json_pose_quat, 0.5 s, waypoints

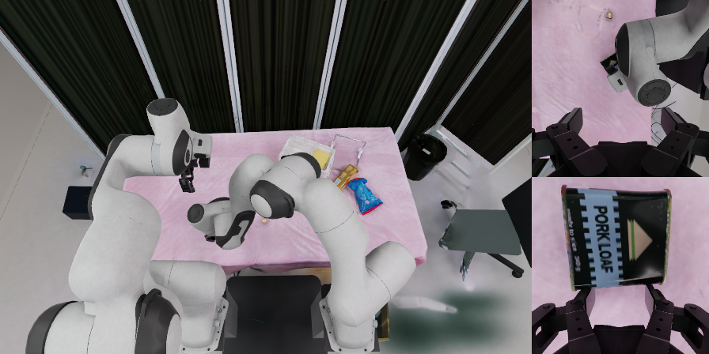R 311 207 39, 14 -18 -97, 50 -84 22, 54. L 331 251 488, 1 1 -100, -100 -1 -1, 85. Camera -181 -4 1350, 51 2 -86, 0 -100 -3
{"right": {"position": [0.311, 0.207, 0.039], "rotation": [0.105, 0.958, 0.263, 0.044], "gripper": 0.054}, "left": {"position": [0.331, 0.251, 0.488], "rotation": [0.008, -0.709, 0.705, 0.001], "gripper": 0.085}}

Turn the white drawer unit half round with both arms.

{"right": {"position": [0.301, 0.196, 0.071], "rotation": [0.105, 0.958, 0.263, 0.042]}, "left": {"position": [0.344, 0.237, 0.481], "rotation": [0.005, -0.752, 0.659, -0.002]}}
